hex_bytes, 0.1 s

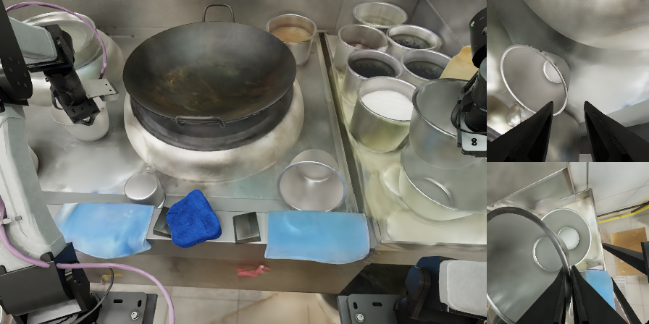R 379 363 315, 42 89 15, -22 26 -94, 7. L -423 535 579, -20 95 26, 60 33 -73, 43. Camera 667, 0 79 62, 100 0 0

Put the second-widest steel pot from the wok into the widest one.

82880C81C7EB80B833FFF800800800800800800825
